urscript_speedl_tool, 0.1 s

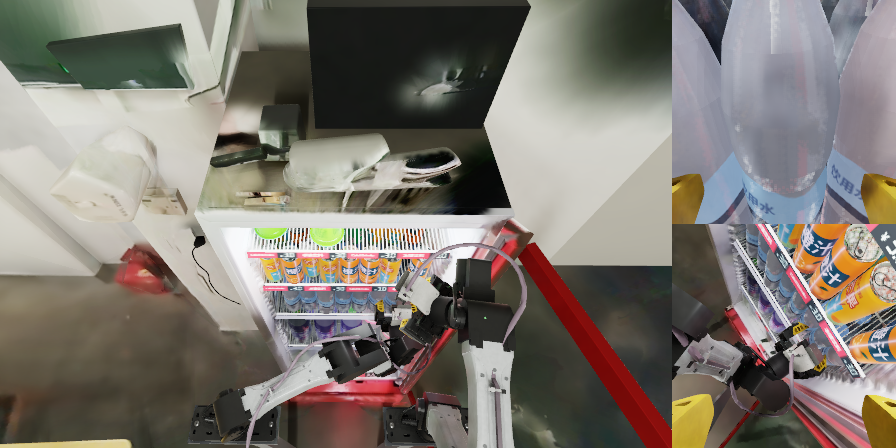R 166 751 302, -38 81 44, 53 -20 82, 76. L 181 1119 460, 2 15 99, 100 2 -2, 80. Camera 1448, -1 82 57, 100 1 0

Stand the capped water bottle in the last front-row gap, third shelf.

speedl(in_tool([0.000, 0.000, 0.000, 0.00, 0.00, 0.00]), a=5) # right
rq_move(48) # right
speedl(in_tool([-0.003, -0.010, -0.092, 0.00, 0.00, 0.00]), a=5) # left
rq_move(37) # left
